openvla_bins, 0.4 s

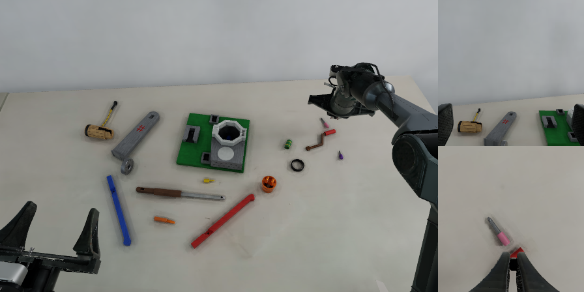R 333 -91 828, 20 22 96, 94 23 -25, 8. L -253 109 466, 10 -85 52, 99 10 -3, 100. Camera 714, 0 -56 -83

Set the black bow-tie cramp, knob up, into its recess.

94 128 124 115 94 84 0 128 128 128 128 128 128 255
